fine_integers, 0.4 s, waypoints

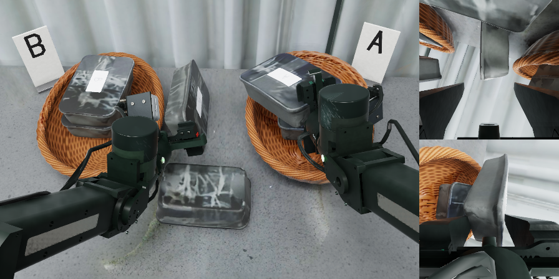R 530 -135 165, 92 10 -38, 36 20 91, 53. L 504 107 119, 90 -19 -39, 6 95 -31, 69. Camera -1 1 699, 64 5 -77, 4 -100 -3
52964,-13478,16469,12702,16710,9643,5251,50413,10666,11923,-1396,19828,-3581,6876

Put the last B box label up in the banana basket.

56537,-15343,15969,15341,14079,7586,1130,52012,10727,10323,-1596,20021,-2870,6776
